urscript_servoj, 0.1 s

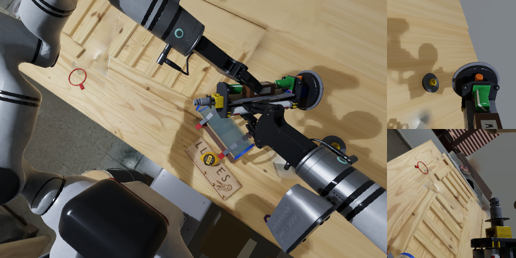R joints 37 54 -78 -96 -56 -73 87, 356 -93 390, 30 83 -46, 57 23 79, 15. L joints -83 -70 101 62 67 77 -218, 402 -70 399, 12 -81 -57, -29 -58 76, 30. Camera 228 -95 763, 11 19 -97, 54 -84 -10
servoj([0.6384, 0.9478, -1.3618, -1.6799, -0.9739, -1.2712, 1.5202]) # right
rq_move(195) # right
servoj([-1.4483, -1.2224, 1.7711, 1.0900, 1.1694, 1.3480, -3.7984]) # left
rq_move(137) # left

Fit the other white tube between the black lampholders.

servoj([0.4521, 1.0678, -1.2616, -1.8458, -1.0360, -1.1453, 1.4769]) # right
rq_move(255) # right
servoj([-1.4500, -1.2231, 1.7724, 1.0905, 1.1679, 1.3487, -3.7997]) # left
rq_move(255) # left
